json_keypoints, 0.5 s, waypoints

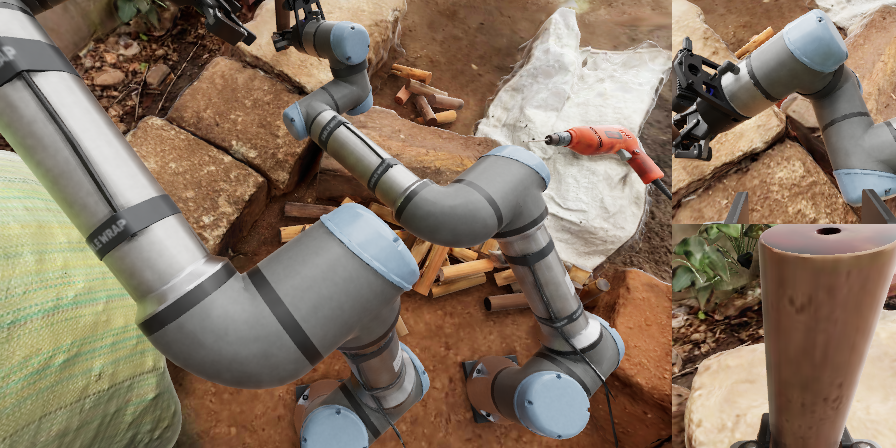R 946 227 193, 69 44 -57, 50 -86 -7, 35. L 699 295 454, 19 -54 -82, -94 -33 0, 67. Camera 190 234 924, 29 -11 -95, -12 -99 7
{"right": {"points": [862.4, 173.4, 261.7, 931.7, 250.5, 195.4, 959.3, 202.6, 191.6]}, "left": {"points": [675.9, 359.6, 552.7, 657.3, 280.3, 454.3, 739.9, 309.0, 454.5]}}

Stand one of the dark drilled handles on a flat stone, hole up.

{"right": {"points": [862.3, 173.5, 251.2, 940.2, 235.2, 183.3, 950.2, 217.9, 182.0]}, "left": {"points": [676.0, 359.3, 552.8, 657.4, 280.2, 454.3, 739.8, 308.8, 454.4]}}
